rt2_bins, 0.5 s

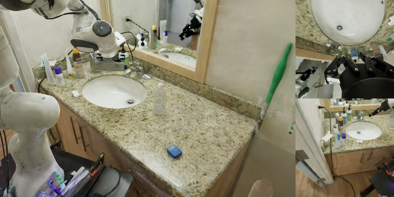R 584 11 172, 61 28 -74, -36 93 5, 56. Camera -312 -538 650, 77 30 -56, 36 -93 0

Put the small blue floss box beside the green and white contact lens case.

0 99 90 120 122 144 106 60
